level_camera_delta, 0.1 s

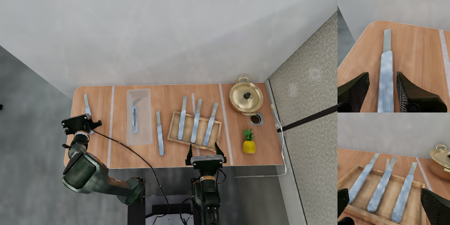R 151 809 118, -1 37 93, 99 -12 6, 100. L -422 884 265, -22 60 77, 96 0 28, 38. Camera 931, 0 95 32, 100 0 0

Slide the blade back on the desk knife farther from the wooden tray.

L497531510490499497498
